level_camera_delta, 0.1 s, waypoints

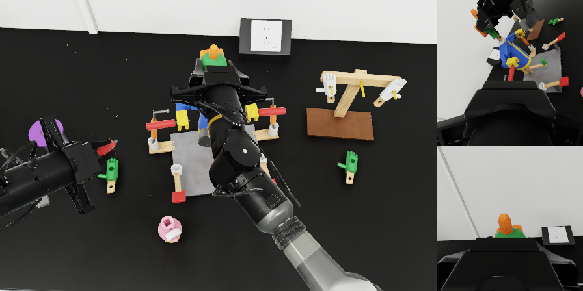R -2 519 450, -19 14 97, 97 21 16, 49. L -189 565 307, 62 43 65, 32 62 -72, 13. Camera 824, 1 87 49, 100 -1 0

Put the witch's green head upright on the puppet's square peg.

R503493501503501497457 L500500500500500500487
